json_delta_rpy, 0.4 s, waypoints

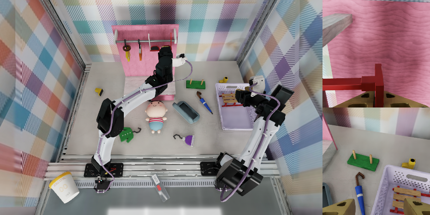R 294 -376 310, 87 23 -43, 25 -97 0, 39. L 515 -24 364, 100 1 6, 6 -4 -100, 4. Camera -161 1 954, 50 0 -87, -1 -100 -1

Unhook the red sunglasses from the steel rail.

{"right": {"position": {"x": 0.1, "y": 0.1, "z": -0.3}}, "left": {"position": {"x": -4.5, "y": 2.0, "z": 6.0}, "rotation": {"roll": -0.2, "pitch": -0.6, "yaw": -0.2}, "grip": 0.00}}
